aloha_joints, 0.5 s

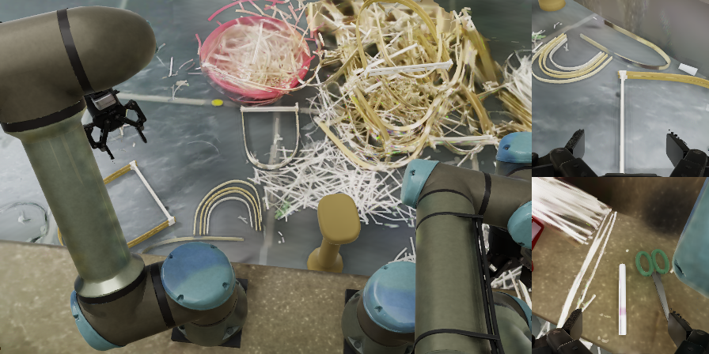R joints -99 -54 -147 -94 75 -28, 66 -385 260, -45 -19 -88, -39 92 0, 88. L joints 115 -54 98 -99 -101 -13, 383 442 129, -44 -40 -80, -67 74 0, 84. Camera -265 29 1191, 49 5 -87, 10 -99 0
[2.004, -0.944, 1.702, -1.726, -1.755, -0.231, 0.95, -1.721, -0.942, -2.566, -1.642, 1.308, -0.485, 1.00]

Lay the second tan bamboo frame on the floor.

[2.006, -0.968, 1.700, -1.705, -1.756, -0.227, 1.00, -1.721, -0.942, -2.566, -1.642, 1.308, -0.485, 1.00]
